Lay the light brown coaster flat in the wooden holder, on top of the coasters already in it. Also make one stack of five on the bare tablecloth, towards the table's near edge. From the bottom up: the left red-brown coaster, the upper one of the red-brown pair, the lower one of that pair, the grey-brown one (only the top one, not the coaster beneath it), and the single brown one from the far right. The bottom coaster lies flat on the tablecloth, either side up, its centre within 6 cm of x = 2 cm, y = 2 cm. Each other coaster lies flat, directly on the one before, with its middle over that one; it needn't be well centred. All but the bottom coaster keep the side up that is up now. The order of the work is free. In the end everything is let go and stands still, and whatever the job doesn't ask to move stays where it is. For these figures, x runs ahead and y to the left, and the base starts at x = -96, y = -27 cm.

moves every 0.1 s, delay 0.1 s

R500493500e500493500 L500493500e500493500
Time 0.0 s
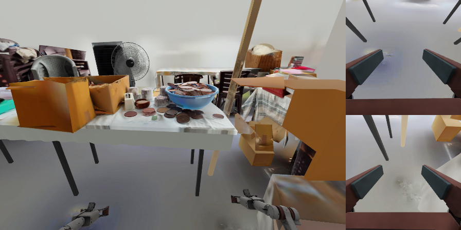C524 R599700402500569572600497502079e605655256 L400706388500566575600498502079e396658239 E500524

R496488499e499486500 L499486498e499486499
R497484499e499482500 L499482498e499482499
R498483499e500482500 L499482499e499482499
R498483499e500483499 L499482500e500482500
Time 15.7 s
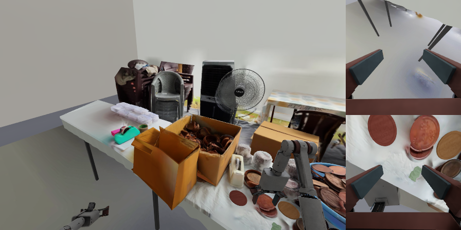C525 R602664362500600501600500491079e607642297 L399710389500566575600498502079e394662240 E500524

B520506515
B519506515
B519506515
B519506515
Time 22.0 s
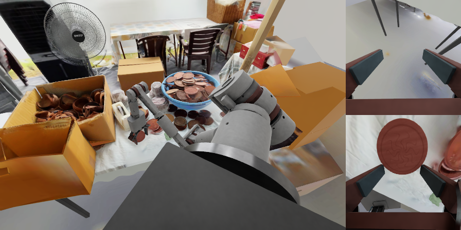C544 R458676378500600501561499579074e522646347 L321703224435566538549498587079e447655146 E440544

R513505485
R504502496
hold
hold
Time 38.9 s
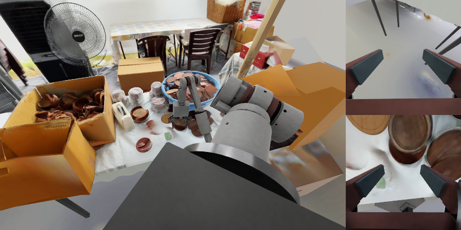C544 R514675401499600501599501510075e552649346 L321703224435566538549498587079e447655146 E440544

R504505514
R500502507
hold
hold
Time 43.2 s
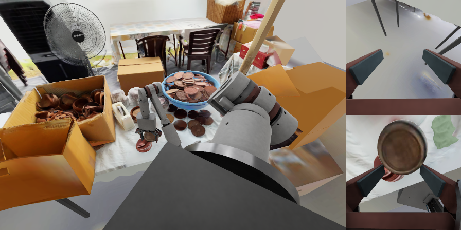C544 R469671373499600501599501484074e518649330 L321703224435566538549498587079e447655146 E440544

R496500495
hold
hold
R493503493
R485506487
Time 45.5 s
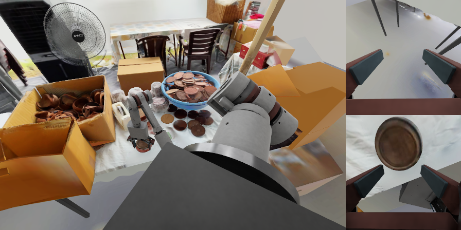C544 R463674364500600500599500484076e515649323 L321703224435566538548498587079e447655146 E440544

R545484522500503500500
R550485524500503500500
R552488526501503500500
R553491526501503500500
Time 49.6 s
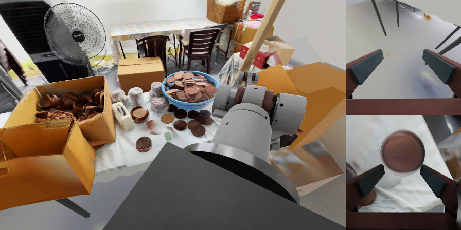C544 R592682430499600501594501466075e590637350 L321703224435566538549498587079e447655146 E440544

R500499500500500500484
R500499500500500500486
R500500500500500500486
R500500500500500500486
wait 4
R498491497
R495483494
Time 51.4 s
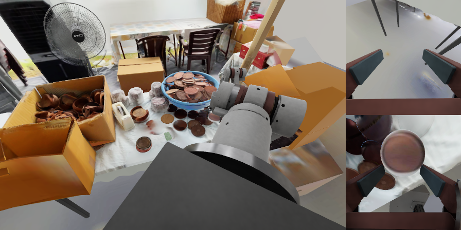C544 R562666407500600501593500464074e578644345 L321703224435566538549498587079e447655146 E440544

R443494477
R442495478
R441497478501500500490
R440498479e466505500
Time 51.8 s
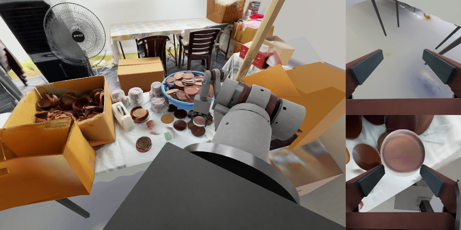C544 R537664397500600501593500462074e562648345 L321703224435566538549498587079e447655146 E440544

R440499479500500501490e465503500
R442500479
R441502479500500500490
R440503479
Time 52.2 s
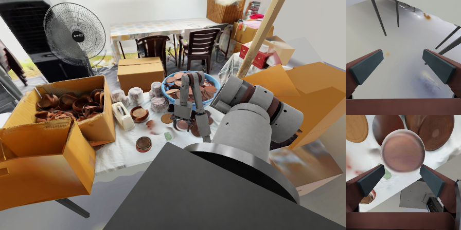C544 R512664388500600501592501461073e546650343 L321703224435566538548498587079e447655146 E440544

R441504479500501500490
R441505478
R441507477
R442509477499500500490
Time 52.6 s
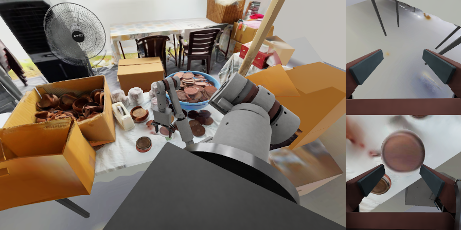C544 R486667379500600501591501459073e528650338 L321703224435566538548498587079e447655146 E440544

R450509479
R458509481
R478505489
R495500496
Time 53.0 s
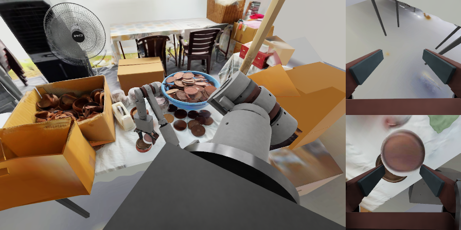C544 R467671371500600500591500459073e516648331 L321703224435566538548498587079e447655146 E440544

hold
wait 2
R491502497
R482505493500501501490
R484506493
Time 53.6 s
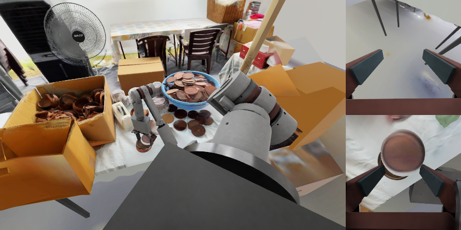C544 R464671371500600501591501458073e515648329 L321703224435566538548498587079e447655146 E440544

R488506494
R493507497
R497507498
R499504499500500500514
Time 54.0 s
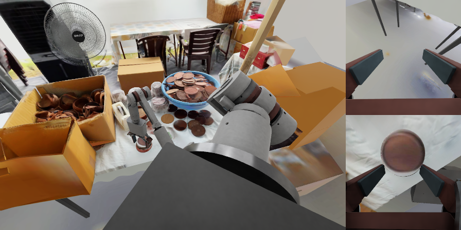C544 R459674369499600501591502458073e513648327 L321703224435566538548498587079e447655146 E440544

R500501499500500500506
hold
hold
hold
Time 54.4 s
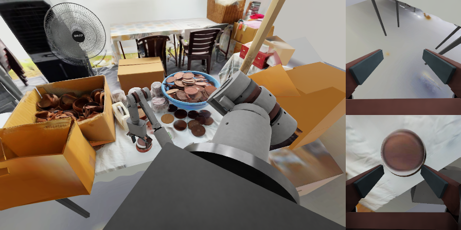C544 R459675369499600501591502458076e513648326 L321703224435566538548498587079e447655146 E440544

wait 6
R501494501
R501488501
R511490518501502500500
R520492534
R526495544500503500495
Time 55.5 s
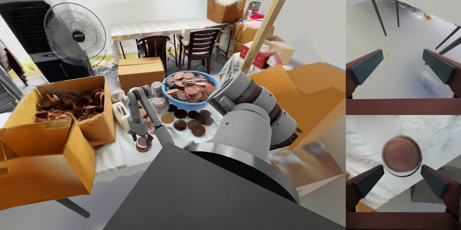C544 R462672372500600500590501457076e513647330 L321703224435566538548498587079e447655146 E440544

R528498548500504500495
R529501549500504499500
R529503549500503499500
R529507549501503500504
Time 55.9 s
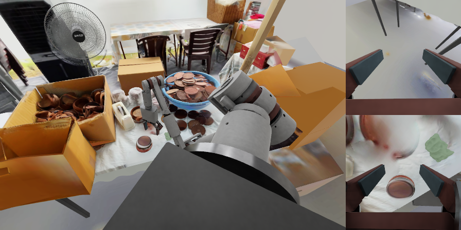C544 R473671392500600501588500453073e519646342 L321703224435566538548498587079e447655146 E440544

R529511547501504500500
R525512540500503500500
R521514533500502499500
R515510522
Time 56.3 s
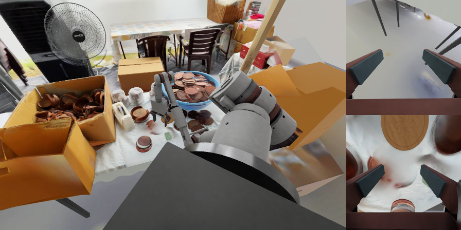C544 R484676411500600502586501450075e525645351 L321703224435566538548498587079e447655146 E440544

R510505514
R504502507
hold
hold
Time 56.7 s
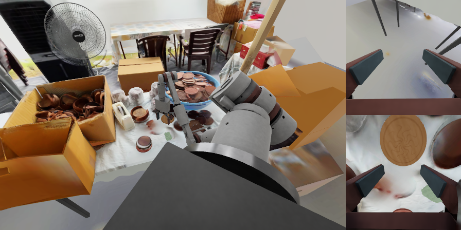C544 R487678416500600502586501449075e527644354 L321703224435566538548498587079e447655146 E440544

hold
R502502502499501501500
R503504504
R503506504
R502507503499501500500
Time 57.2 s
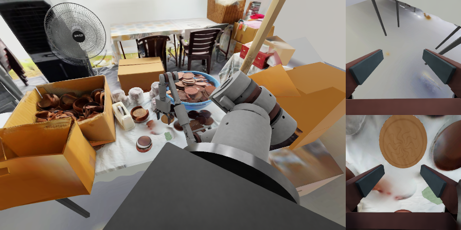C544 R488680417499600501586501448075e528644354 L321703224435566538548498587079e447655146 E440544

R501505501
R500503500
R502501502
R503500505
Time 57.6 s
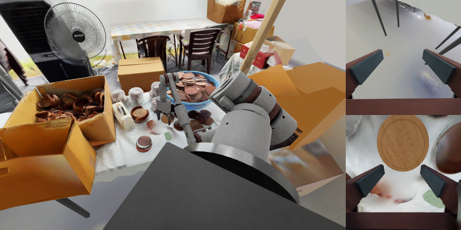C544 R488681418499600500585501448075e528644354 L321703224435566538548498587079e447655146 E440544

R504500506
R504500506
R502500505
R501499503
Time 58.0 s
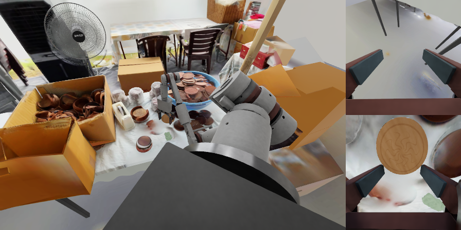C544 R490682420500600500585500448075e529644355 L321703224435566538548498587079e447655146 E440544

R501499501500500500484
R501500500500500500484
R500500500500500500486
R500500500500500500486
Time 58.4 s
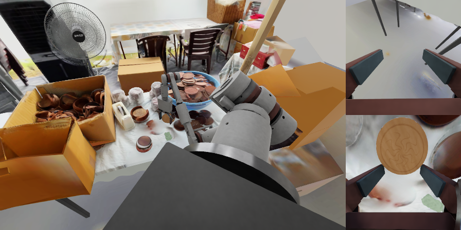C544 R491682421500600500585500448074e529644356 L321703224435566538548498587079e447655146 E440544

R500500500500500500486
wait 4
R499491500
R497482500500501500490
R484475501501507500490
R472470502501513500490
R459473503500516501490
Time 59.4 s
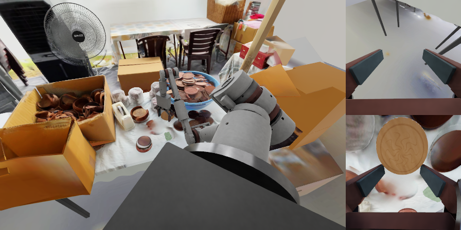C544 R487674422500600500580500441074e523641359 L321703224435566538549498587079e447655146 E440544

R448478503501517501490
R444486502501517500490
R443491502500517500490
R450495501499513501490
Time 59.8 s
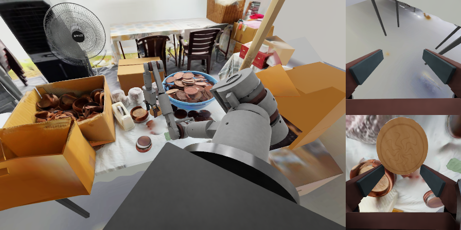C544 R466667423500600501561501421074e505633360 L321703224435566538548498587079e447655146 E440544

R458498501500510501490
R473501502500505500490
R483500503
R492500502
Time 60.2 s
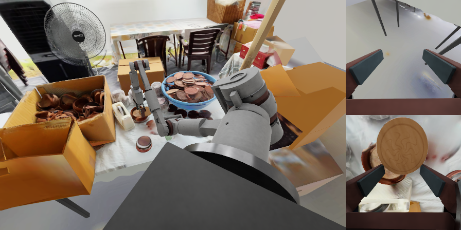C544 R450666424499600501551501414074e494626359 L321703224435566538548498587079e447655146 E440544

R498499501
hold
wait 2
R494500503
R487501506500501500490
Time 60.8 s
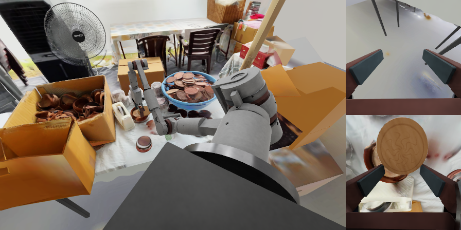C544 R449666425499600501551501414074e492625360 L321703224435566538548498587079e447655146 E440544

R483501507
R481501508
R485501506
R490501504
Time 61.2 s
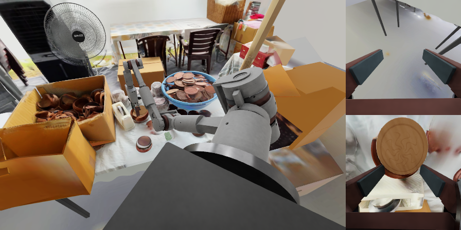C544 R442667428499600501551501414074e489620362 L321703224435566538548498587079e447655146 E440544

R495502502499500502490
R499502500498500503490
R500503499497500504490
R500503500496500506490
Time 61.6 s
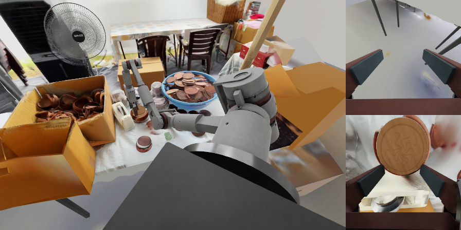C544 R439668428497600499551501414074e488619363 L321703224435566538548498587079e447655146 E440544

R501503500497500506490
R501503500497500505490
R501503500497500504490
R500502501498501503490
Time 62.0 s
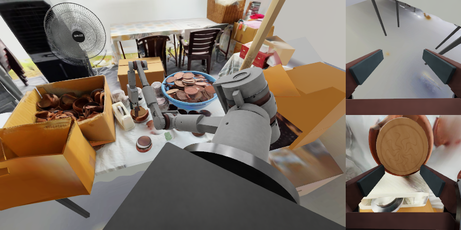C544 R439670428489599494551500414074e490620363 L321703224435566538548498587079e447655146 E440544

hold
hold
hold
hold
R500500500500500500514
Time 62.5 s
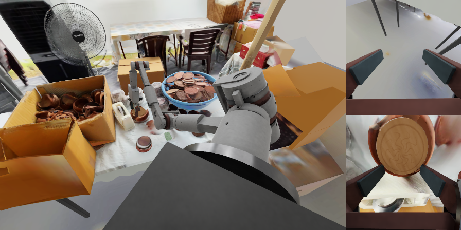C544 R439670428486599493550500414074e491621364 L321703224435566538548498587079e447655146 E440544

R500500500500500500505
hold
hold
hold
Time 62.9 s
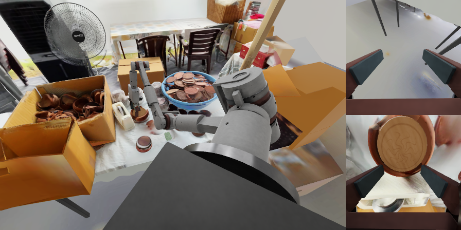C544 R439670428486599493550500414076e491621364 L321703224435566538548498587079e447655146 E440544

hold
R498497498
R496495497
R496489497501499498500
R499484496502499497500
R502475493504500495500
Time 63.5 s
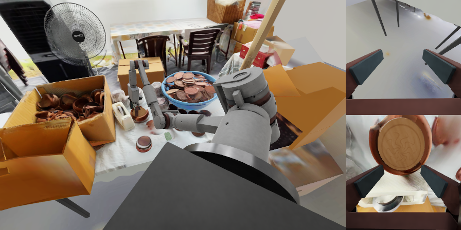C544 R439668427488599493551500414076e490620364 L321703224435566538548498587079e447655146 E440544

R506468489506500492500
R508468483506499491500
R510472479506499491500
R511476479506500491500
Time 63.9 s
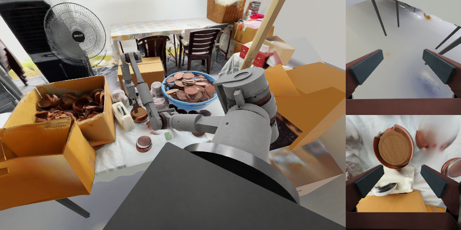C544 R443655421501600500551500414076e487619361 L321703224435566538548498587079e447655146 E440544

R510478480505500493500
R505488489503499497500
R500497498
hold
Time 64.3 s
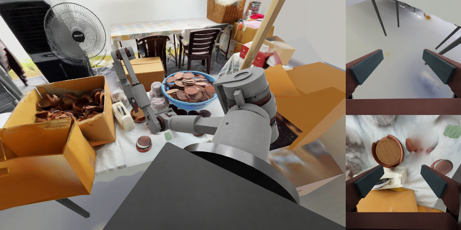C544 R446648415508599506551501414076e485619358 L321703224435566538548498587079e447655146 E440544

hold
hold
hold
hold
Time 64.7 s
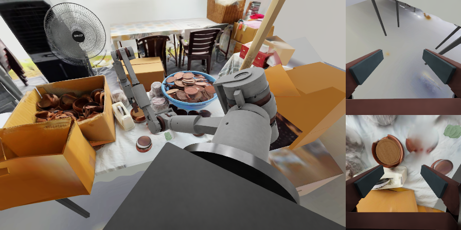C544 R446648415508599506551501414076e485619358 L321703224435566538548498587079e447655146 E440544

hold
hold
hold
hold
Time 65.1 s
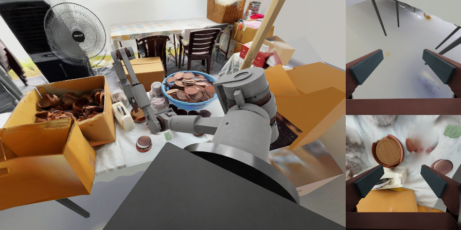C544 R446648415508599506551501414076e485619358 L321703224435566538548498587079e447655146 E440544

hold
hold
hold
hold
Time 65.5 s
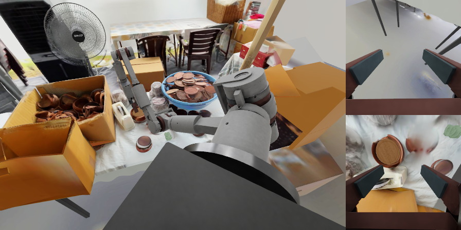C544 R446648415508599506551501414076e485619358 L321703224435566538548498587079e447655146 E440544

done
